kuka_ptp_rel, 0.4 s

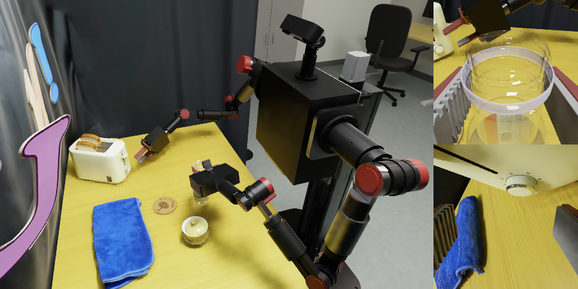R joints 109 -57 -96 -86 63 43 33, 585 -352 84, 82 38 -43, -18 -55 -82, 56. L joints -98 -89 148 -121 -29 52 17, 377 -68 199, 18 -95 -27, -98 -19 1, 40. Torso joints 497. Base. Head 0 57. Camera 562 709 847, -25 -79 -56, -95 30 0

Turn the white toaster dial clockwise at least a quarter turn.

R: PTP_REL {A1 8.06, A2 11.58, A3 -2.60, A4 -6.85, A5 5.46, A6 14.87, A7 -12.43}
R: GRIP(55.8)
L: PTP_REL {A1 -8.03, A2 -14.90, A3 -1.59, A4 22.73, A5 0.14, A6 -4.99, A7 3.22}
L: GRIP(36.0)
SET_base({forward 0.0, left 0.1, turn_left -0.06})
